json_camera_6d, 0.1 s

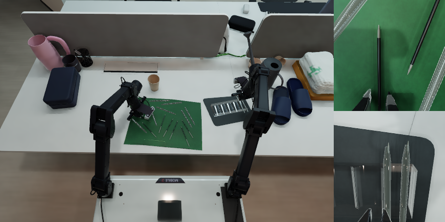R 428 -67 1049, -3 43 90, 97 -19 13, 13. L -153 27 1069, 17 58 80, -50 75 -44, 17. Camera 958, 0 -49 -87
{"right": {"position": [0.428, -0.067, 1.049], "rotation": [-0.226, -0.881, 0.416, 0.974, -0.190, 0.127], "gripper": 0.013}, "left": {"position": [-0.153, 0.027, 1.069], "rotation": [0.850, 0.321, -0.418, -0.498, 0.749, -0.437], "gripper": 0.017}}

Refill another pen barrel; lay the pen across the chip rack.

{"right": {"position": [0.398, -0.069, 1.035], "rotation": [-0.319, -0.859, 0.401, 0.947, -0.274, 0.166], "gripper": 0.012}, "left": {"position": [-0.153, 0.030, 1.072], "rotation": [0.851, 0.316, -0.420, -0.496, 0.746, -0.445], "gripper": 0.006}}
